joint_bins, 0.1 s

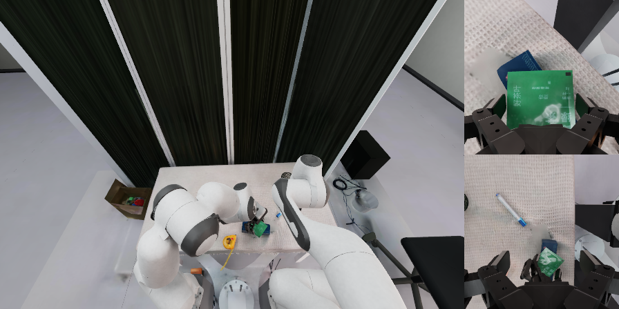R joints -1 -40 -1 -154 -1 113 44, 326 -261 300, -3 -1 -100, -100 0 3, 85. L joints -37 17 -8 -139 -47 149 82, 302 -124 54, -27 -32 -91, -77 64 1, 85. Camera -61 -12 1119, 65 4 -76, 3 -100 -2

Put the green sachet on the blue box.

131 137 131 128 130 137 131 255 128 120 130 124 132 125 125 255
